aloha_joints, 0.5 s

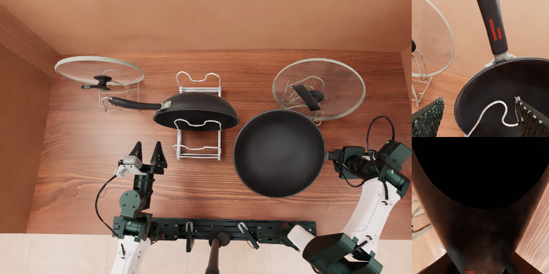R joints -40 86 67 -57 -24 51, 280 -400 169, 43 15 -89, -90 1 -44, 29. L joints -8 32 13 20 -4 -20, 289 220 264, 100 -7 0, -6 -94 34, 72. Camera 151 0 1019, 22 5 -98, 2 -100 -5
[-0.148, 0.567, 0.220, 0.346, -0.070, -0.353, 0.79, -0.695, 1.494, 1.177, -0.993, -0.411, 0.886, 0.31]

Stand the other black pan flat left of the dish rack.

[-0.206, 0.850, 0.398, 0.507, -0.161, -0.649, 0.71, -0.622, 1.719, 1.341, -1.239, -0.357, 0.849, 0.00]
